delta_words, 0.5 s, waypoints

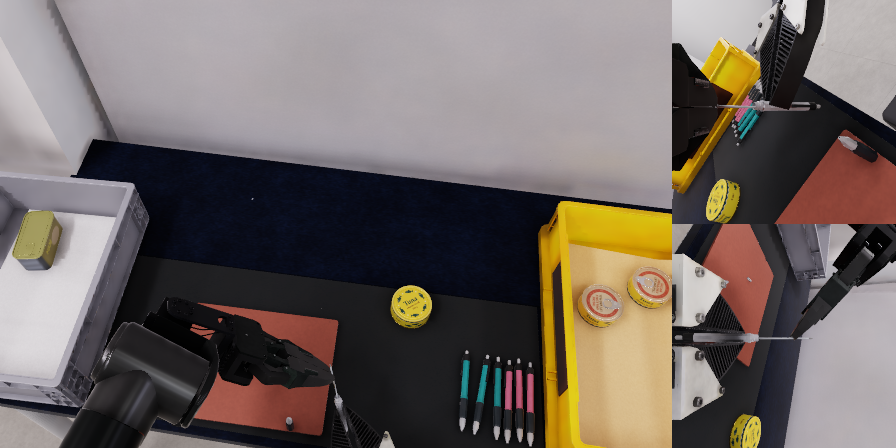R 10 913 255, -34 24 91, 94 0 35, 10. L -17 843 297, 83 56 -5, -24 43 87, 1. Camera 1001, 0 83 55, 100 0 0

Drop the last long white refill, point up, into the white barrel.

R right 0 tipaway 0 close 10 L right 2 down 22 near 11 tipaway 0 close 1
